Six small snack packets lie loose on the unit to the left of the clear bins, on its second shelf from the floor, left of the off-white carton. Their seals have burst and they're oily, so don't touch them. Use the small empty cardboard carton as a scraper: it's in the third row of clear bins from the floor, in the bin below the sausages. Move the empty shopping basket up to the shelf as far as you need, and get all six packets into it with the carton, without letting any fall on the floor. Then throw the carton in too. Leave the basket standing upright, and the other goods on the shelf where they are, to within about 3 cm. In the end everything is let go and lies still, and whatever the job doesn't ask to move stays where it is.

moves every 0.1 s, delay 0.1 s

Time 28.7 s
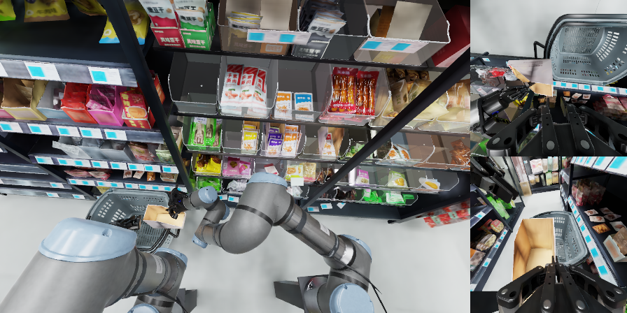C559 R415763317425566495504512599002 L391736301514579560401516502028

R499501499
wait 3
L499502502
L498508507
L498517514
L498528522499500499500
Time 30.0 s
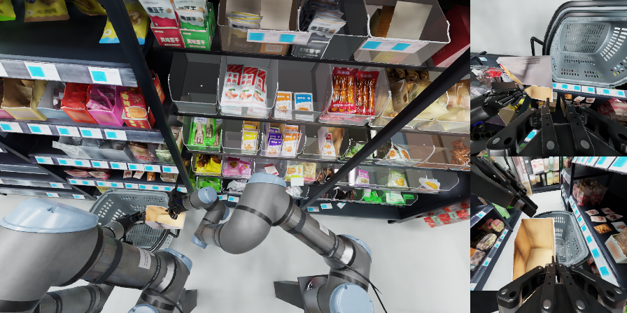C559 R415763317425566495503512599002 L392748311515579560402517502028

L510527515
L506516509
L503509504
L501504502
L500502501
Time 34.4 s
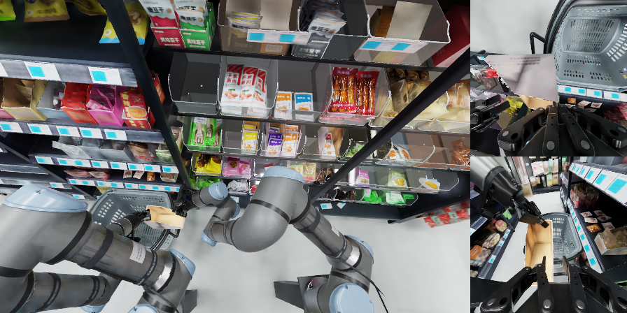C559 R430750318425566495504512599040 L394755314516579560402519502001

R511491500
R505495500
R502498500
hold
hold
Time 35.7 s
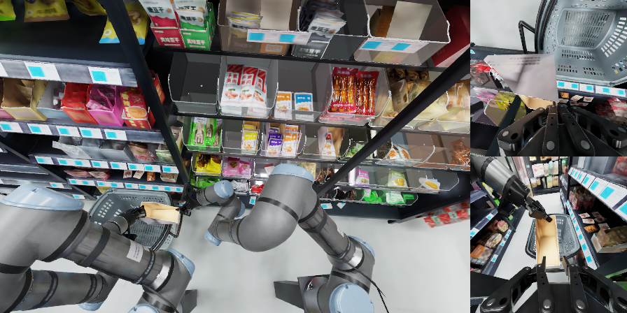C559 R432747318425566495504512599040 L380753322508573568401514496001

L405480547524486508499
L405478544526487508499
L411479539528489508499
L414479535530490508499
L423482529531493509499
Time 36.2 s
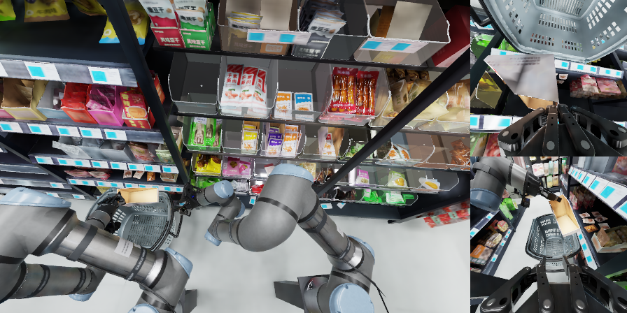C559 R432748318425566495504512599040 L349746336490551585402508483001

L438487521529495508499
L456493513524498507499
L472498507518500505499
L484500503511500504499
L492501501507500502499
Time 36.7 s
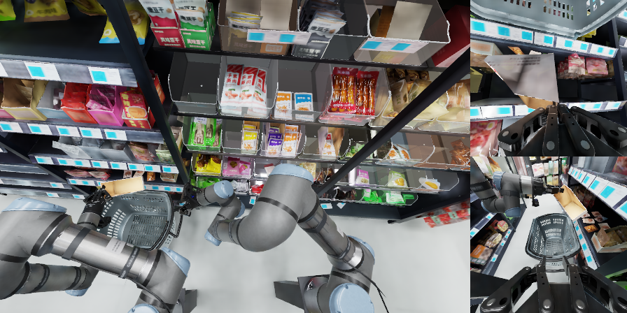C559 R432748318425566495504512599040 L334743342483526595402505481001

L496501500503500501499
hold
hold
hold
hold
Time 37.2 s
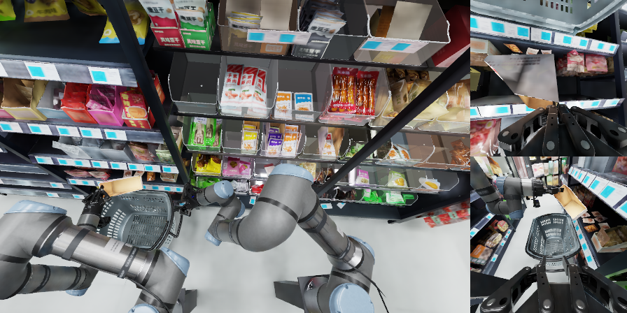C559 R432748318425566495504512599040 L332743341483523596402504481001

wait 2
L499502504
L493507513
L486514527500501501499
L478522544
L472529563499501502499
L469533581
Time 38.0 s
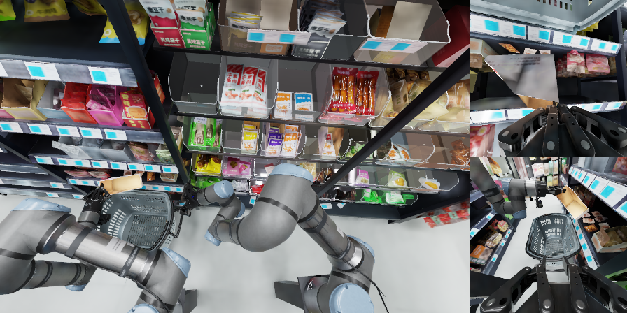C559 R432748318425566495504512599040 L328747348483524596402504482001

L470534597500501502499
L475532610500502502499
L482528619501502502499
L492523624502502502499
L501516622503501502499
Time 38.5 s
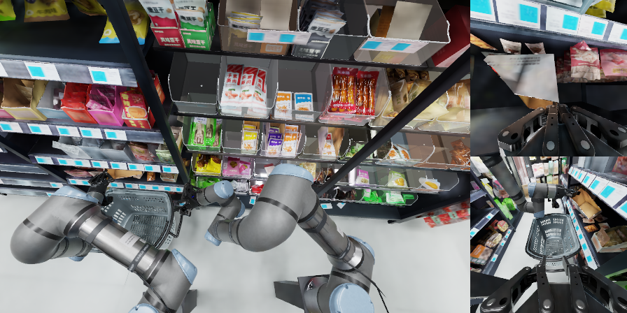C559 R432748318425566495504512599040 L320757379484523596401502483001

L510510615503501502499
L516505603504501501499
L519501586503501501499
L517500564
L513499541
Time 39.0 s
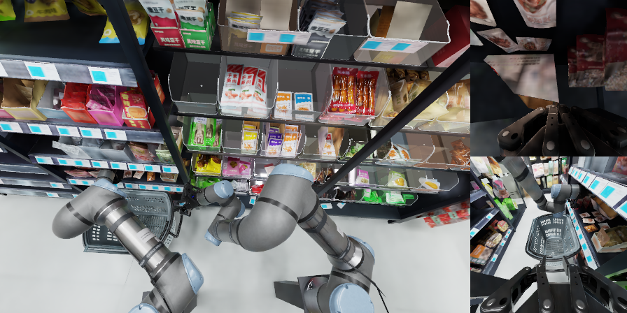C559 R432748318425566495504512599040 L322759410485520597401500484001

L508499524
L505500512
L503500506
L502500503
L501500502
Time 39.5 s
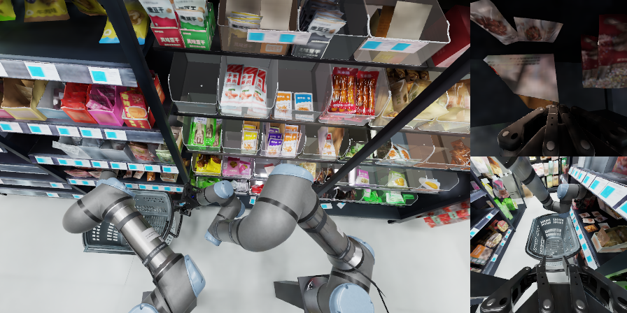C559 R432748318425566495504512599040 L324759416485519597401500485001

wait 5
L500501500
L500502500
L500503500
L500504501
L500504501499500500499
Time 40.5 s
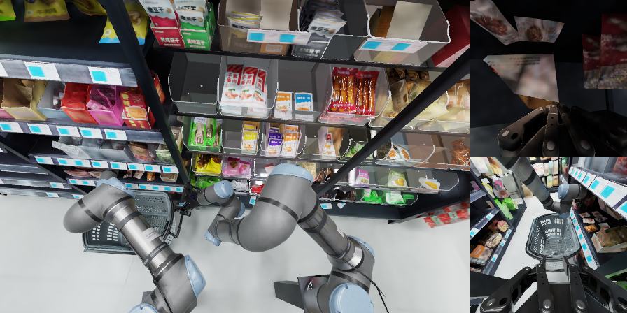C559 R432748318425566495504512599040 L324759416485520597401500485001

L500504501
L500504501
L500504501
L500504501499500500499
L500504501
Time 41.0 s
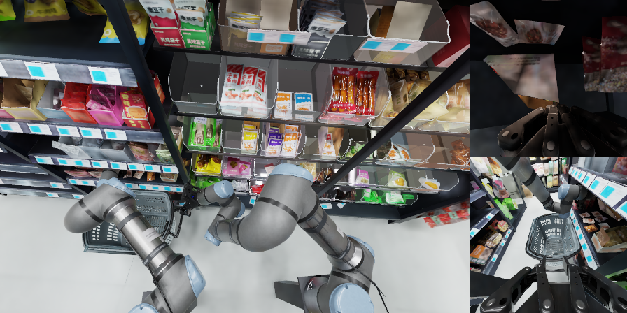C559 R432748318425566495504512599040 L324761416485520597401500485001

L500504501
L500504501498500500499
L500504502
L500504502
L500503502
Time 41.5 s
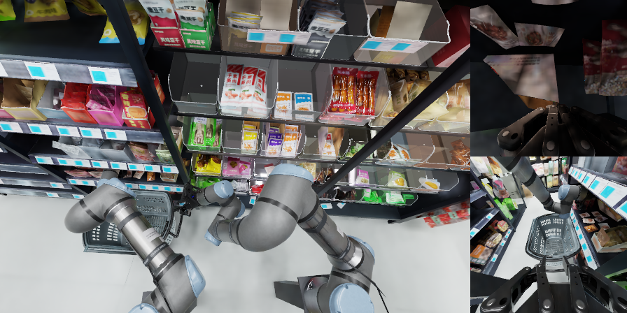C559 R432748318425566495504512599040 L324762417485522596401500485001

L500503501
L500503501499500500499
L500504501
L500504501
L500504501
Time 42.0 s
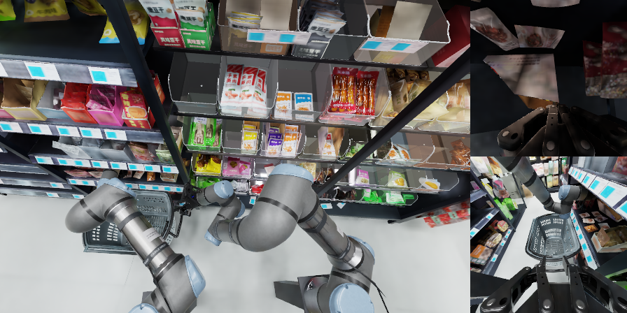C559 R432748318425566495504512599040 L324763417485523596401500485001

L500504501499500500499
L500504501
L500504502498500500499
L500504502
L500504502
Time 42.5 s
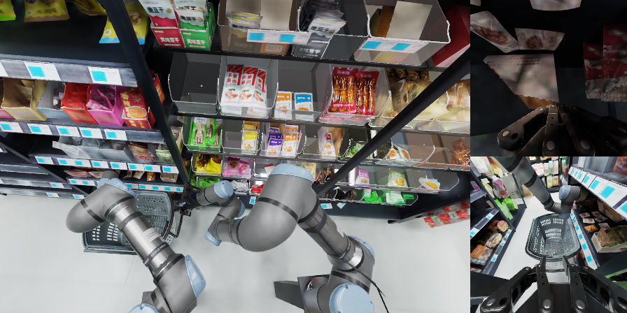C559 R432748318425566495504512599040 L324765417485524596401500484001

L500504501
L500503501
L500504501499500500499
L500504501
L500504501
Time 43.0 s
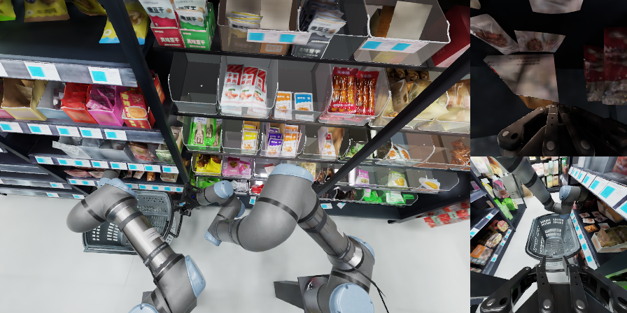C559 R432748318425566495504512599040 L324766418485525596401500484001

L500504501498500500499
L500504501
L500504501
L500500500500500500499
hold
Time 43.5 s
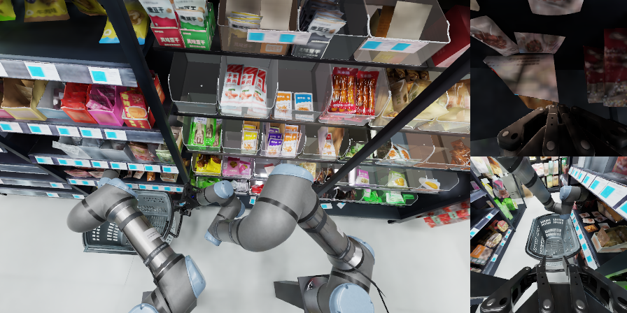C559 R432748318425566495504512599040 L324766418485526596401500485001

hold
L500498499
L500498499
L500498499
L500497499
L500496499
L499496493499500500499
L498496488
L497496483498500500499
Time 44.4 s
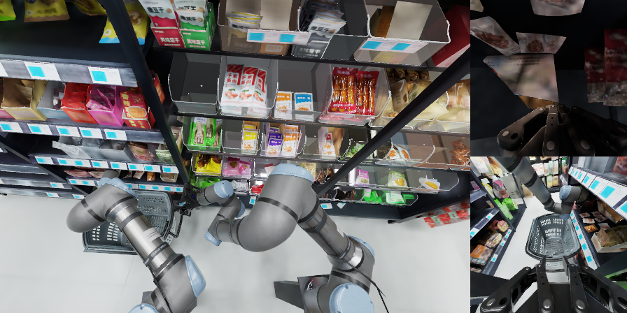C559 R432748318425566495504512599040 L325766417485526595401500485001

L497496480
L497497480497500500499
L497497480
L497498483
L497497484
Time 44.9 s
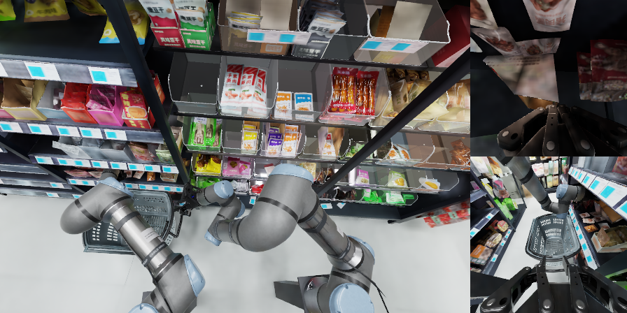C559 R432748318425566495504512599040 L324766411485529595401500485002

L497497485498500500499
L497497486
L498497488
L498497489
L498498490
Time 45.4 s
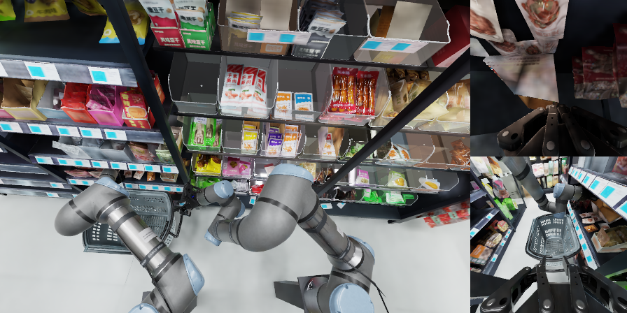C559 R432748318425566495504512599040 L324766407485530594401501485002

L498497491499500501499
L498497492
L498497492
L498497493
L498498494
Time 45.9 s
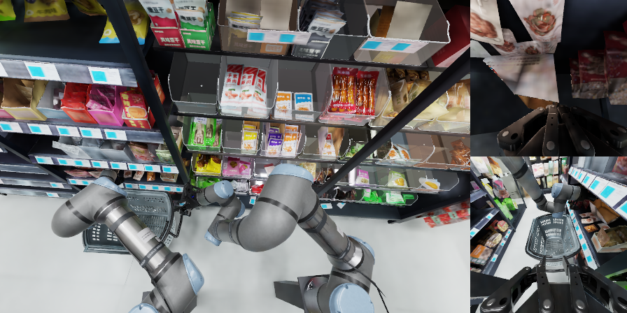C559 R432748318425566495504512599040 L324766404485531594401500485002

L498498495499500500499
L498498495
L498497495
L498497496
L498497496
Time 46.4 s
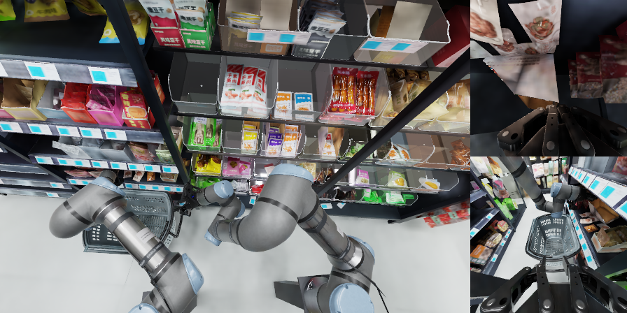C559 R432748318425566495504512599040 L323766403485532594401500485002

L498498496
L498498496
L498498496
L498497496
L498497496
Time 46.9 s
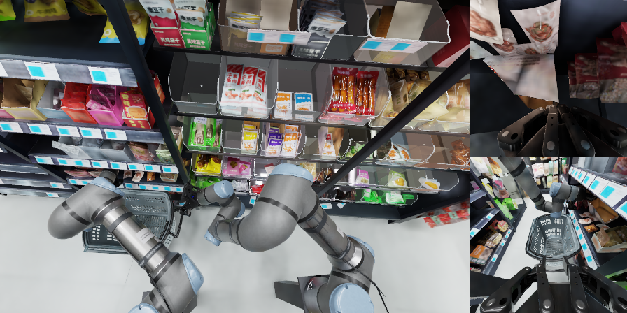C559 R432748318425566495504512599040 L323766402486532594401500485002

L499497496
L499497497
L499497498
L499497499
L498498500
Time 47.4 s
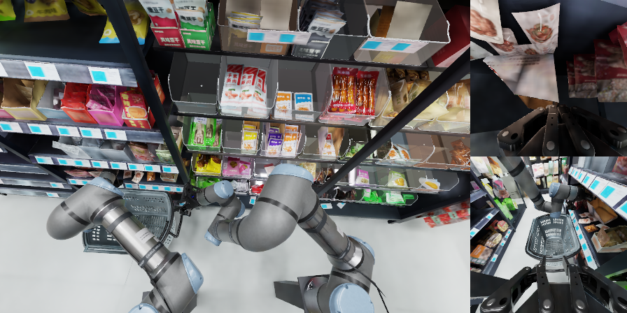C559 R432748318425566495504512599040 L323766401486532594401500485002

L498498500
L499498500
hold
hold
hold
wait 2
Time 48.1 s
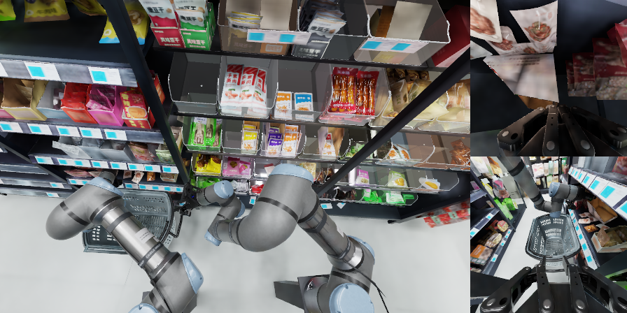C559 R432748318425566495504512599040 L323765401485532594401500485002

hold
L499501496498499500499
L495502484494498499499
L491503465488496498499
L490505441482494496499
L494507418476492495499
L504508399472492494499
L516509387470493493499
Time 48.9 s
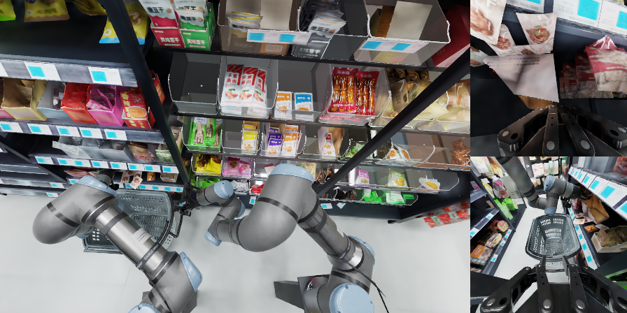C559 R432748318425566495504512599040 L320766386481547586402500479001

L528508385471495492499
L535507394474496493499
L533505415480498494499
L525504442486499496499
L517503465492500497499
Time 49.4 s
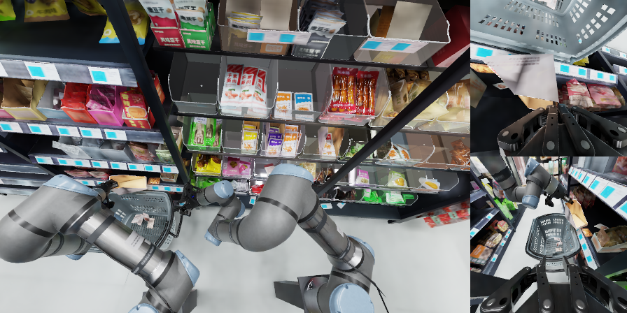C559 R432748318425566495504512599040 L328768356482569570403501474001

L509502482496500498499
L505502491
L502501496
L501501498
hold
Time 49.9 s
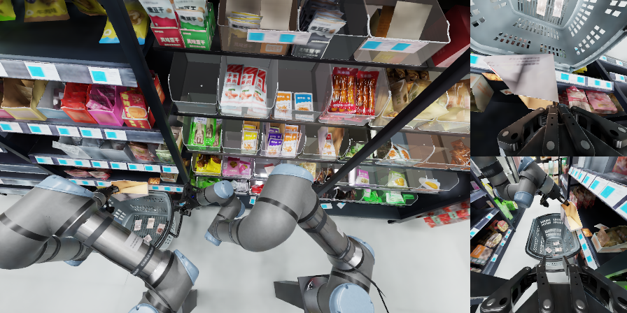C559 R432748318425566495504512599040 L330768351483572568403501474001

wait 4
L502498500501500500499
L506492500505500501499
L513484498512501501499
L522473496518503502499
L532464493524504502499
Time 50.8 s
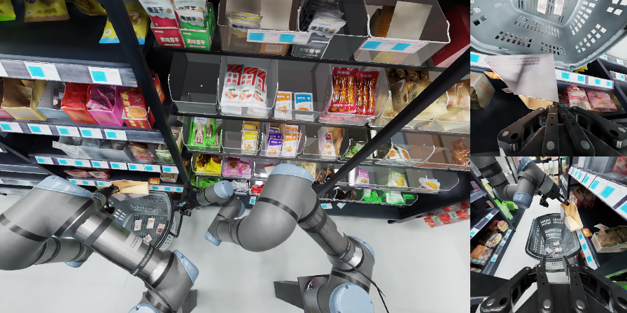C559 R432748318425566495504512599040 L332765351483567572403502475002

L541455489527506503499
L548450485528508503499
L552449483526509504499
L550453483523508504499
L541463485517507503499
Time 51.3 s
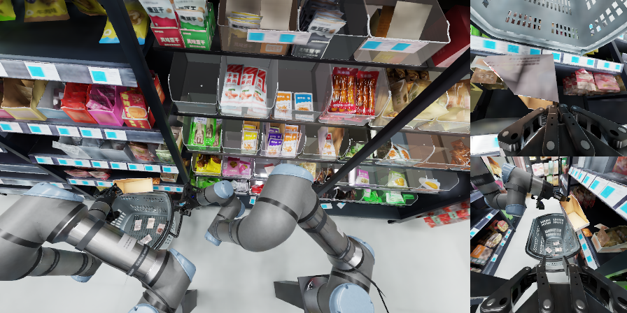C559 R432748318425566495504512599040 L345751348486545588402504483002

L528476490511505502499
L517486493507503501499
L509493496503502501499
L505498498
L503500499
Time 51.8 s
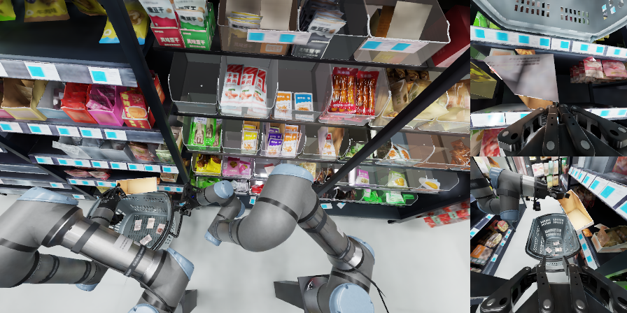C559 R432748318425566495504512599040 L351745346489536593401504487002

hold
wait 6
L498501503
L493506512
L487512525501500501499
L481519543502501501499
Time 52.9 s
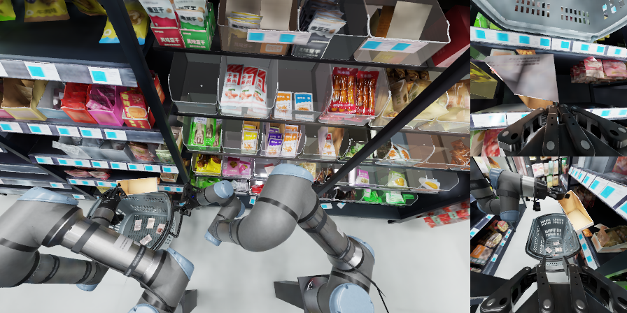C559 R432748318425566495504512599040 L351746347489536593401503488002

L476525560503502502499
L474529577504502502499
L475530592505503503499
L480529604506503502499
L488526612507503502499
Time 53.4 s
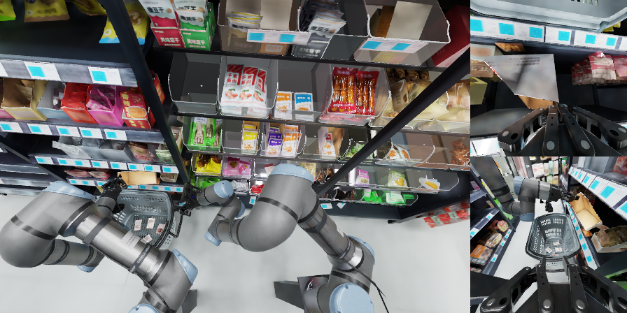C559 R432748318425566495504512599040 L343754367491532594401501490002

L497521615507503502499
L506515613508503501499
L513510606508503501499
L518505594508503500499
L520502578507503500499
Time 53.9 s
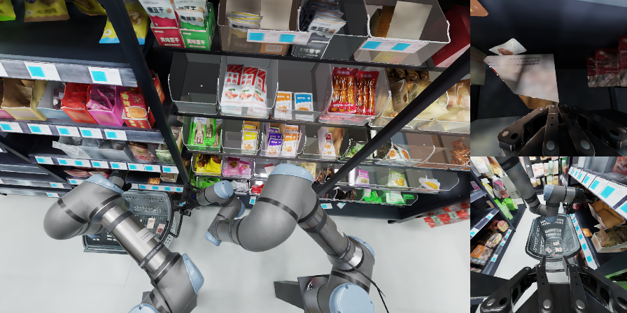C559 R432748318425566495504512599040 L343760400493525597400500493002

L517500557505502500499
L513499537504502500499
L508499522
L505499511
L502500506
